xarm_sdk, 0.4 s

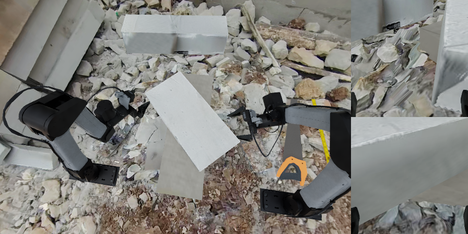R 275 -174 134, -20 92 -35, 98 21 0, 98. L 363 263 140, 82 -50 -29, -52 -86 0, 98. Camera 52 -3 831, 32 11 -94, 14 -99 -7
right.set_servo_cartesian([275.0, -173.7, 133.7, 179.5, -69.8, 102.6])
right.set_gripper_position(845)
left.set_servo_cartesian([363.4, 262.9, 140.4, 179.9, -73.3, -31.1])
left.set_gripper_position(845)

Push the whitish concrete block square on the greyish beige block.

right.set_servo_cartesian([277.4, -170.9, 133.4, 180.8, -69.8, 102.1])
right.set_gripper_position(850)
left.set_servo_cartesian([355.0, 265.7, 139.6, 180.1, -72.6, -29.8])
left.set_gripper_position(850)
